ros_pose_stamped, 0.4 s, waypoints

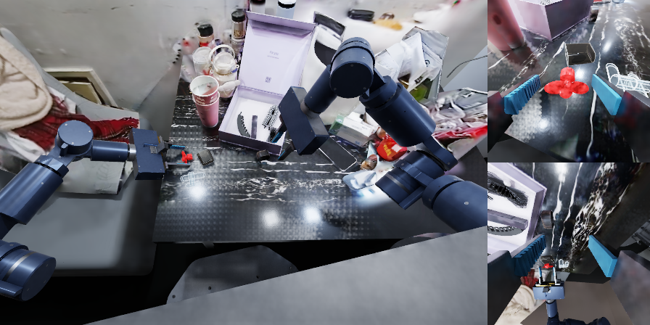R 481 -202 133, -2 34 -94, -100 -4 0, 56. L 579 88 22, 10 -81 -57, -99 -13 1, 69. Base. Head -12 62. Camera 152 -16 705, 47 -12 -88, -21 -98 2
right_pose: {position: {x: 0.4812, y: -0.2020, z: 0.1327}, orientation: {x: -0.709, y: 0.684, z: 0.127, w: 0.119}}
right_gripper: {position: 0.0559}
left_pose: {position: {x: 0.5791, y: 0.0884, z: 0.0225}, orientation: {x: 0.666, y: -0.585, z: 0.345, w: 0.308}}
left_gripper: {position: 0.0695}
base: {forward: 0.0000, left: 0.0000, turn_left: 0.000}
head: {pan: -0.207, tilt: 1.083}

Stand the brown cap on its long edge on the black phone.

right_pose: {position: {x: 0.4811, y: -0.2019, z: 0.1325}, orientation: {x: -0.709, y: 0.683, z: 0.127, w: 0.119}}
right_gripper: {position: 0.0552}
left_pose: {position: {x: 0.5804, y: 0.0892, z: 0.0448}, orientation: {x: 0.666, y: -0.585, z: 0.346, w: 0.307}}
left_gripper: {position: 0.0692}
head: {pan: -0.207, tilt: 1.081}
